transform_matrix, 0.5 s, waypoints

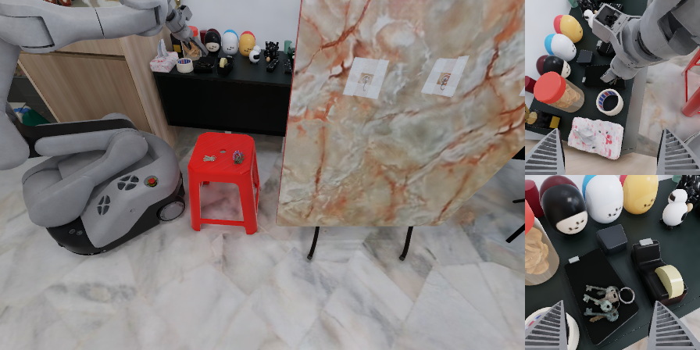R 665 152 272, 57 22 -79, 36 -93 1, 103. L 442 228 468, 53 -2 -84, -50 -81 -29, 119. Camera 54 -1136 801, 45 51 -73, 78 -62 4
right matrix: 0.737 0.364 0.570 0.665 0.292 -0.931 0.217 0.152 0.610 0.006 -0.792 0.272; gripper: 0.103
left matrix: 0.681 -0.501 0.535 0.442 -0.581 -0.814 -0.023 0.228 0.447 -0.295 -0.845 0.468; gripper: 0.119

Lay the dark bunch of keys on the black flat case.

right matrix: 0.737 0.357 0.574 0.666 0.280 -0.934 0.222 0.154 0.615 -0.003 -0.788 0.277; gripper: 0.106
